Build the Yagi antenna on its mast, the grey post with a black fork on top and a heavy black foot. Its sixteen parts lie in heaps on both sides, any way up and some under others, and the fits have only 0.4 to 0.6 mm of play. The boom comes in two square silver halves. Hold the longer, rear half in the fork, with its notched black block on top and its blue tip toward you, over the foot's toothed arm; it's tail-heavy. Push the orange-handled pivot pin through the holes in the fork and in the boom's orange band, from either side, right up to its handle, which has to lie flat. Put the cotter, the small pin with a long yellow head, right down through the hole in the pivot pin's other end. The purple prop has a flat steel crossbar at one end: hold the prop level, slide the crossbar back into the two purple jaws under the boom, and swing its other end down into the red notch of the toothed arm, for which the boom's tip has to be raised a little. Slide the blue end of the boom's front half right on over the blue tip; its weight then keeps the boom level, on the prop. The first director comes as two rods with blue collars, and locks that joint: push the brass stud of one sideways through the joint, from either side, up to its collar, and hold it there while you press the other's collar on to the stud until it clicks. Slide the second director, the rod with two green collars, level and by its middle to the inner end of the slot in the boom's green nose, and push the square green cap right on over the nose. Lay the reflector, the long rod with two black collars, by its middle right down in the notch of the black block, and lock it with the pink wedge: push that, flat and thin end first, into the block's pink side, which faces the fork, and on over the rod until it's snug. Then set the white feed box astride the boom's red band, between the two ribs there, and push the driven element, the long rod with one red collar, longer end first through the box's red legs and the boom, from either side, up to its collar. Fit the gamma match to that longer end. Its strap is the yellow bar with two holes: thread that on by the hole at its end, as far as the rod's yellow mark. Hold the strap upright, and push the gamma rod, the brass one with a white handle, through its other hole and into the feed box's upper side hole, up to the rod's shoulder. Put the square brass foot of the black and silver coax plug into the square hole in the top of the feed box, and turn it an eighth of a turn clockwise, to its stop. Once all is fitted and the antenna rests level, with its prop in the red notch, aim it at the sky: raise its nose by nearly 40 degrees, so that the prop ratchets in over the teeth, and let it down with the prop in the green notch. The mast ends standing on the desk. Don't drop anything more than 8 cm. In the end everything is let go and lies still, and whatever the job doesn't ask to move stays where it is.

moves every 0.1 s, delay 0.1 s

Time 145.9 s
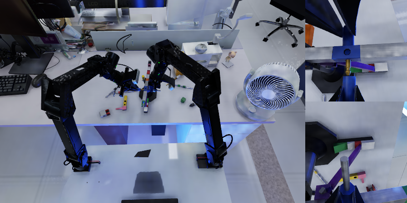C556 R491674387470594486492482402013 L474672390571571500490510401013

L502499502
L502499502
L503499502
L503499501
L503500501
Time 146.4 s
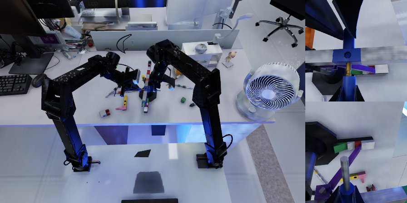C556 R491674387470594486492482402013 L475672390571571500490510401013

L503500501
L503500501
L503500501
hold
hold
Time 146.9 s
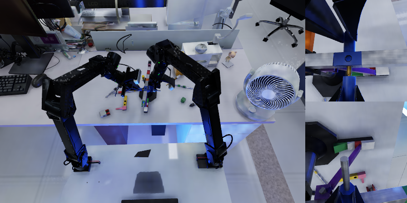C556 R491674387470594486492482402013 L476672390571571501490511401013

hold
hold
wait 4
L500500500
R499500500 L502500500500500499490
L503500500
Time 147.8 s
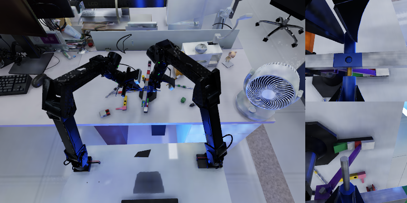C556 R491674387470594486492482402014 L476672390571571501491510401013

L504500500
R499500500499501500490 L505500500
R498500500 L505499500
L505499499
R498500501 L506499499
